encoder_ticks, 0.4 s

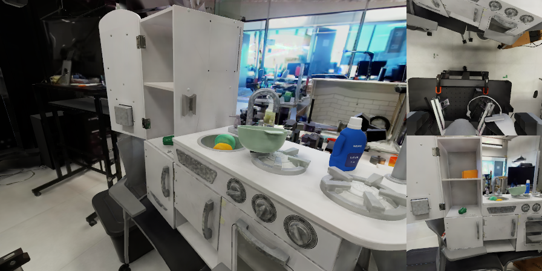R joints 0 -38 -2 -148 -5 104 42, 325 -24 553, -10 -6 -99, 7 -100 5, 78. Camera 245 -278 484, 77 55 -32, 59 -81 3
2053,1610,2023,360,1990,3235,2521,78

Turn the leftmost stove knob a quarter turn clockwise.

2117,1794,1981,388,1778,3245,2399,78
